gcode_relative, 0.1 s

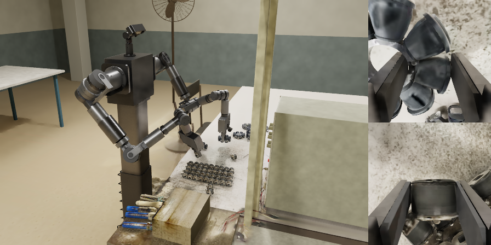R 435 -44 57, 25 36 -90, 82 -57 1, 29. L 518 243 48, 0 0 -100, 0 -100 0, 30. Camera 940 -1680 874, -32 88 -34, 94 34 0

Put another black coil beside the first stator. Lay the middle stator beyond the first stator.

T1 G91 G1 X-9.4 Y26.9 Z-0.5 A0.2 B-0.2 C-2.1 S11.7
T2 G91 G1 X-4.5 Y-17.1 Z-2.2 A0.0 B0.0 C2.3 S19.1
